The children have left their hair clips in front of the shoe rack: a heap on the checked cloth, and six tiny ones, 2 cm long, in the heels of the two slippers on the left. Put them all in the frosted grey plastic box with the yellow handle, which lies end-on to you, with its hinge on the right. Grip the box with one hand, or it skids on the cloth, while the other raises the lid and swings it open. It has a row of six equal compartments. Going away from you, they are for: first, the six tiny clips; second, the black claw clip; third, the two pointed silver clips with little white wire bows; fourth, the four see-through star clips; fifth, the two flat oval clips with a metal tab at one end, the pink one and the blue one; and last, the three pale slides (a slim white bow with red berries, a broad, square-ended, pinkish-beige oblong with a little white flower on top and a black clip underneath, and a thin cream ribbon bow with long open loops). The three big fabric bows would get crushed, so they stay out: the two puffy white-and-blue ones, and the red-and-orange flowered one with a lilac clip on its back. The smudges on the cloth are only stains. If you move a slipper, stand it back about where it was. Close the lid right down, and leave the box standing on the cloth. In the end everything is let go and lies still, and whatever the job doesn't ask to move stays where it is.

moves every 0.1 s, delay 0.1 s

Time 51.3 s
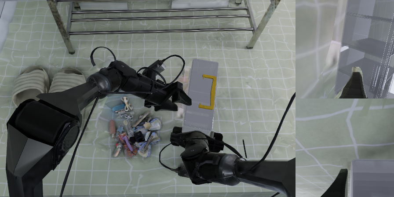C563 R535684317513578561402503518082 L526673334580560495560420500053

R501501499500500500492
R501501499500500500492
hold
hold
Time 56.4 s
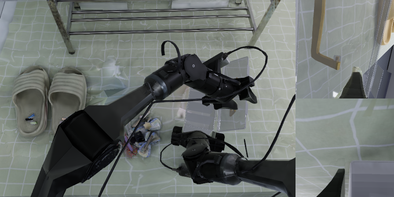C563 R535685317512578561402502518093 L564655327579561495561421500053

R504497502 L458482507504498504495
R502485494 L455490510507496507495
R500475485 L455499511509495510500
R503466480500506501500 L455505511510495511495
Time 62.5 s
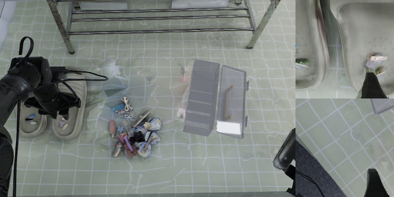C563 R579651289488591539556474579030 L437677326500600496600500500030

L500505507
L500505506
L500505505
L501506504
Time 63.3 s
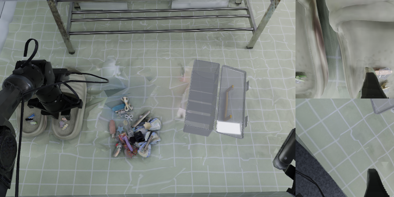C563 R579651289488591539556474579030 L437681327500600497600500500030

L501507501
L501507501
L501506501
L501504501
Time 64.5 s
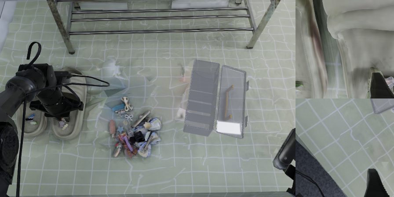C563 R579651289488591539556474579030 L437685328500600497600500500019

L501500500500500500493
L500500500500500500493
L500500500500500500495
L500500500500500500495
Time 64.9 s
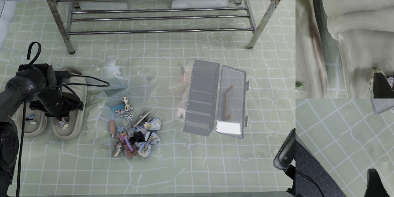C563 R579651289488591539556474579030 L437685328500600497600500500017

L500500500500500500506
hold
hold
hold
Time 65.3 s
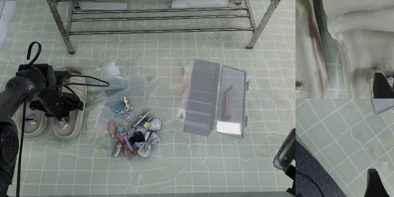C563 R579651289488591539556474579030 L437685328500600497600500500017

L501486500
L501472500
L505461501501501499500
L510454501501501498500
L519457504501502497500
L527462506501503496500
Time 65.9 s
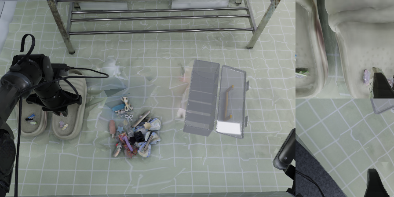C563 R579651289488591539556474579030 L438675329501600498600499499017

L534472509502502496500
L538480511502502496500
L541486512503501496500
L541491512502501496500
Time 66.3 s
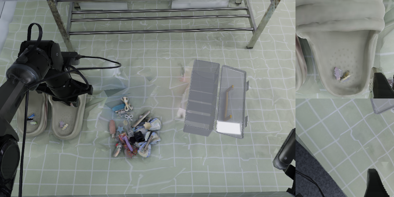C563 R579651289488591539556474579030 L449668333504600501600496495017

L542495510501501497500
L542496509501501497500
L543496507501502497500
L543495506501501496500
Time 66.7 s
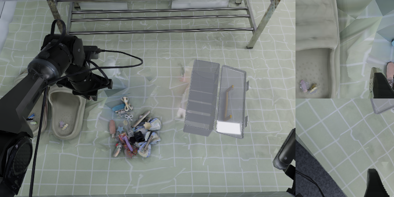C563 R579651289488591539556474579030 L462667337508600503599493493017

L543495505500501496500
L543495504500501496500
L543496501500502496500
L543496498500502496500
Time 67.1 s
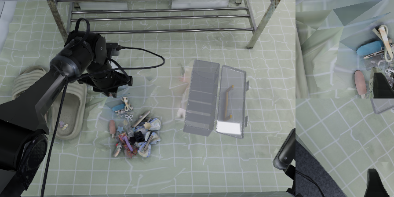C563 R579651289488591539556474579030 L476666339511599504599489490017

L543496496500501496500
L544495496500501496500
L544495495500501496500
L544495494500501496500
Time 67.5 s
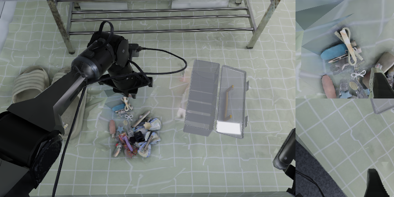C563 R579651289488591539556474579030 L490667339515599504598485487017

L543495491499501496500
L542495490499502496500
L542495488499502496500
L541495486499502496500
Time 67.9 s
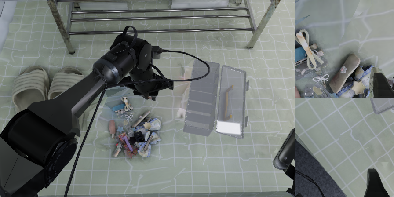C563 R579651289488591539556474579030 L504666337519598504597482485017

L541495484499501496500
L541495483499501496500
L540495482498502496500
L540495481498502496500
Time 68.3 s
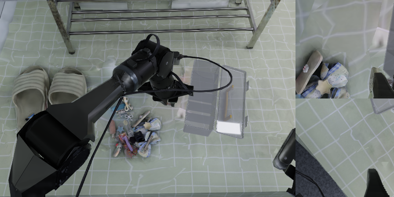C563 R579651289488591539556474579030 L517667332523597503596478483017

L539495479498502496500
L538495478498501496500
L535503480498501496500
L531510483498501497500
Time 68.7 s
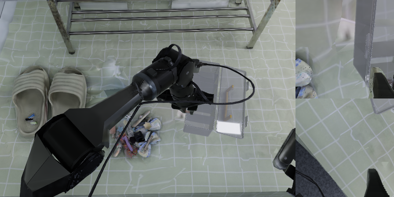C563 R579651289488591539556474579030 L530667326527596500595474480017

L521509490
L515512496
L511512500
L509513502
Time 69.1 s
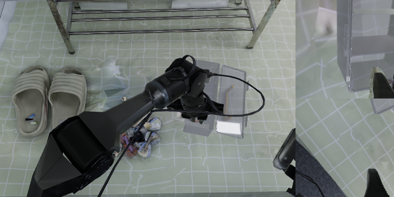C563 R579651289488591539556474579030 L536672322527596498594473480017

L506510500
L505509499
L505508499
L505508499
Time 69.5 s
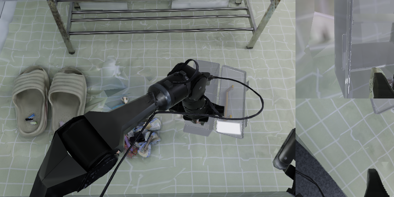C563 R579651289488591539556474579030 L537676322528596499594473480017

L505508499
L504507499
L504507499
L504506499
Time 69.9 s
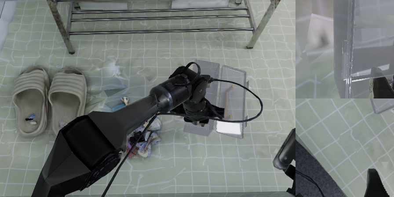C563 R579651289488591539556474579030 L538679322528596499594472481017

L504504499
L503501499
L502499499
L502498499
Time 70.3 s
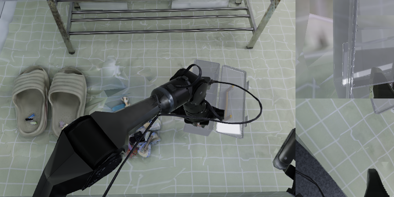C563 R579651289488591539556474579030 L539681322528596499594473481017

L502498499
L502497500
L502497500
L501498500
L501498500
L501498500
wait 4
L500499500500500500514
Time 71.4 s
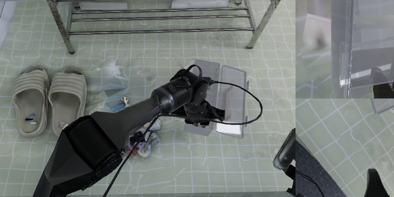C563 R579651289488591539556474579030 L539681322528596499594472481017

L500499500500500500509
hold
hold
hold
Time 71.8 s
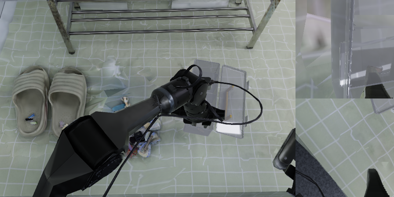C563 R579651289488591539556474579030 L539681322528596499594472481026

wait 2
L495486500
L491473500
L485463500
L480460503500498501500
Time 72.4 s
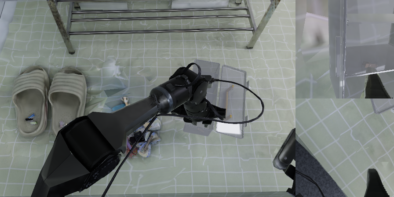C563 R579651289488591539556474579030 L539677321529596499594471480026

L470471510499493502500
L462483516498489504500
L455494519498486505500
L451501518497485507500
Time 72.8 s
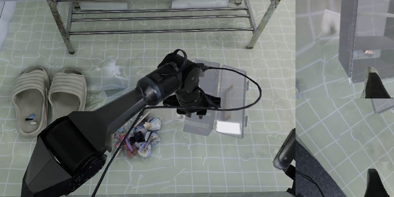C563 R579651289488591539556474579030 L532666324530596500595471486026

L450503515497484507500
L450502514497484507500
L450501512497484506500
L449501511496484506500
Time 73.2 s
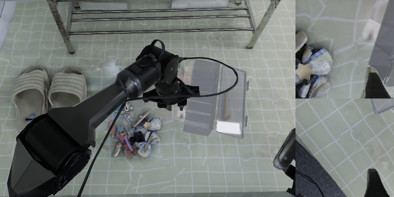C563 R579651289488591539556474579030 L518666329524597503597475503026

L449501508496484506500
L449502506496484506500
L449502504496484506500
L448502502496484506500
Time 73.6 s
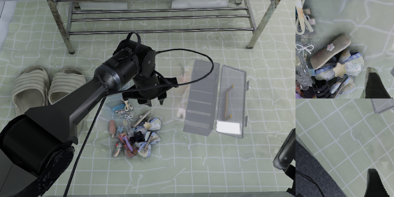C563 R579651289488591539556474579030 L504665332520598504596480520026

L448502500496483506500
L448502498496483506500
L449502496496483507500
L449503494496483507500
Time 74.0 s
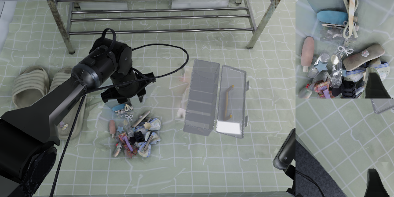C563 R579651289488591539556474579030 L489665333515599504591484537026

L449503491496483506500
L449503489495483506500
L450503487495482506504
L450503486495482506500
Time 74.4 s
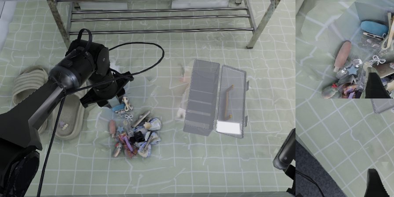C563 R579651289488591539556474579030 L475665331510599504584490554027

L451503483495482506500
L451503481495482506500
L452506480495483506500
L453509480495484505500
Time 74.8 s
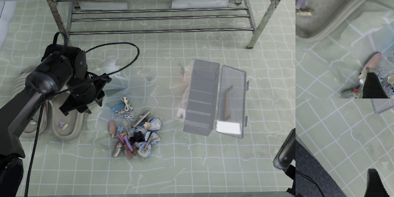C563 R579651289488591539556474579030 L461665327505600502572495569029

L467508485496489504500
L471511489497492503500
L472512491498494503500
L471514492498495503500
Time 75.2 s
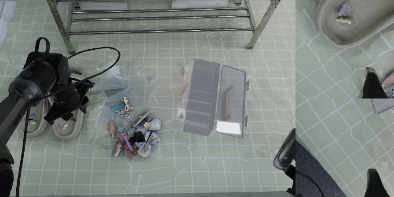C563 R579651289488591539556474579030 L451667322502600498563500578029

L479510496499497502500
L483510497
L484510498
L484511498
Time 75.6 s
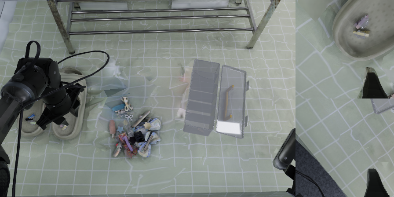C563 R579651289488591539556474579030 L445670321501600497560501580029

L486510498500499502500
L488509498
L488509497
L487509497
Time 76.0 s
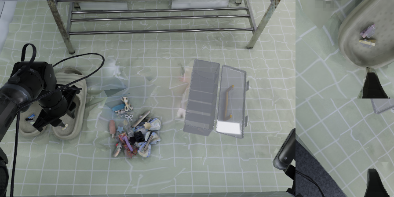C563 R579651289488591539556474579030 L442672320501600498559501581029

L487510497
L490508498
L492507498
L494506498
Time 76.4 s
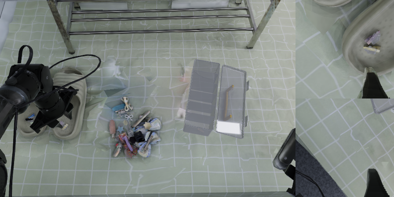C563 R579651289488591539556474579030 L440673320501600499559500581029

L494506497
L494506497
L494505497
L495505498
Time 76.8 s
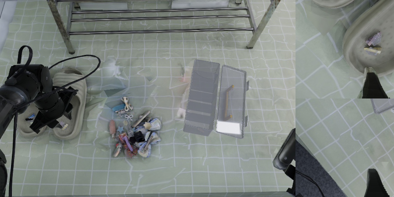C563 R579651289488591539556474579030 L440673320501600499559500581029

L497503499
L499502499
hold
hold
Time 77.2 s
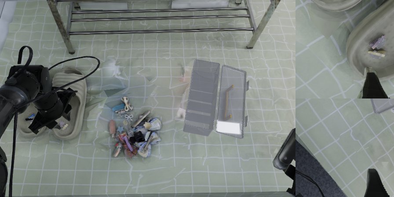C563 R579651289488591539556474579030 L439674320500600498559502581029

hold
L499503500499501500500
L499506501500502500500
L498508502500504500500
L498508503500504500500
L498508503500504500500
L498508502500503500500
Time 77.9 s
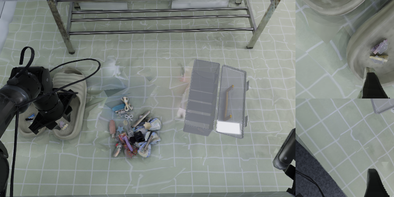C563 R579651289488591539556474579030 L438677320500600497562503578029

L499508502
L500508501
L500509501
L500509500
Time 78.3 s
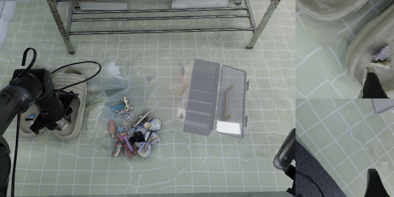C563 R579651289488591539556474579030 L438679320500600497564503577029

L500509501
L500508501
L500507501
L501507501
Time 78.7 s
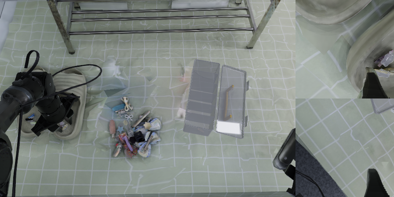C563 R579651289488591539556474579030 L438682320500600497564503577029

L501506500
L501505500
L501504500
L501503500
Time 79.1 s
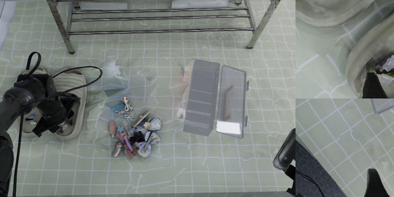C563 R579651289488591539556474579030 L438684320500600497564503577029

L501502500
L501501500500500499495
L501501500500500499495
L501501500500500500492
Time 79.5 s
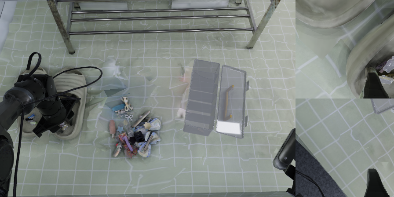C563 R579651289488591539556474579030 L438685320500600497564502577026

L500500500500500500492
L500500500500500500492
L501500500500500499492
L500500500500500500495
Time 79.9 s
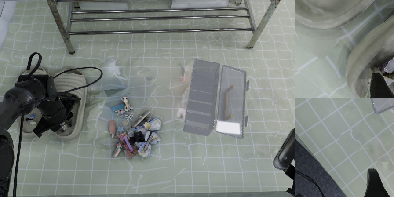C563 R579651289488591539556474579030 L438685321500600497564502576020

L500500500500500500495
L500500500500500500506
hold
hold
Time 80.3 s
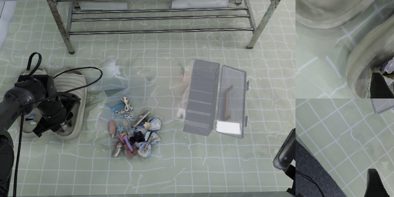C563 R579651289488591539556474579030 L438685321500600497565502576020

hold
L501486500
L501472500
L505460502501504499500
L510453503502507498500
L518456506503511497500
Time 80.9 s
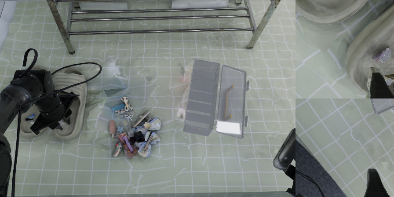C563 R579651289488591539556474579030 L438678321500600497565502576020

L526460509503514496500
L534470513503515496500
L538477517504515496500
L540484518504515497500
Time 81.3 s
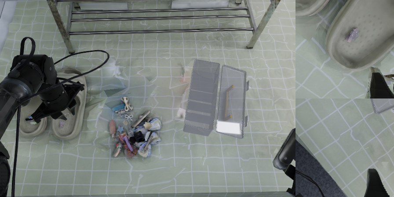C563 R579651289488591539556474579030 L445668325503600500575497566020

L541490518503515497500
L542493516502514497500
L543494514502514497500
L544494512502514497500
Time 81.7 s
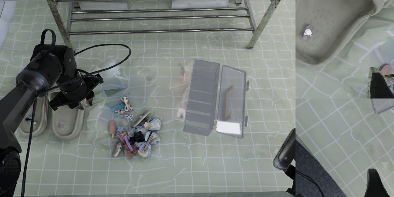C563 R579651289488591539556474579030 L458666331507600504584493554020

L545494511502514497500
L545494509501513497500
L546493507501513496500
L546494504501513496500
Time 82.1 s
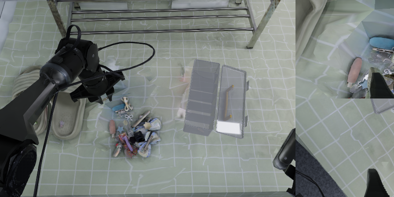C563 R579651289488591539556474579030 L472666335510599505591489541020

L546494502502513496500
L546494500502513497500
L546494499502513497500
L547494498502513496500
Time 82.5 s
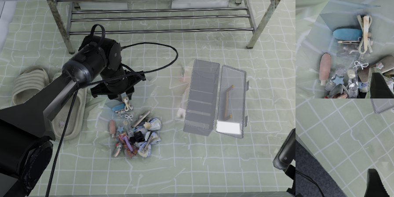C563 R579651289488591539556474579030 L486666336514599505595485528020

L547494496502513496500
L546494493501513496500
L546494492501513496500
L546494490501513496500
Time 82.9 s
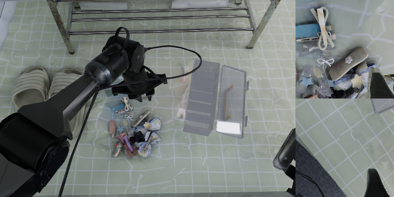C563 R579651289488591539556474579030 L500666336518598505597481515020

L545494488502513496500
L545494486502513496500
L545493485501513496500
L544493484501512496500
